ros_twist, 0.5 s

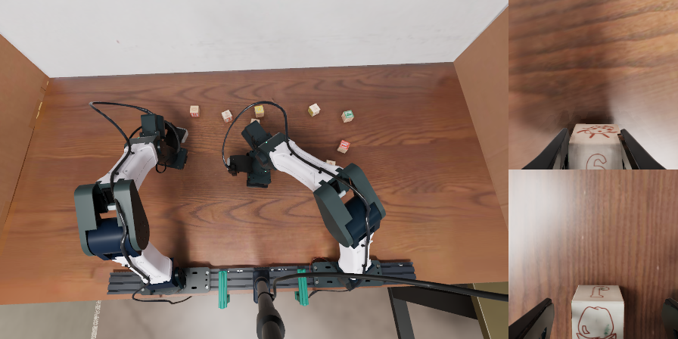R 311 20 34, -2 33 -94, 100 -2 -3, 65. L 384 260 33, 27 -10 -96, -28 -96 3, 31. Camera 44 15 864, 33 -1 -94, -4 -100 -1

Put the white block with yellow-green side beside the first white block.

right_twist: {linear: {x: 0.000, y: -0.139, z: 0.054}, angular: {x: 0.00, y: 0.00, z: -0.94}}
right_gripper: {position: 0.066}
left_twist: {linear: {x: -0.057, y: -0.158, z: 0.053}, angular: {x: 0.01, y: -0.01, z: -0.80}}
left_gripper: {position: 0.020}
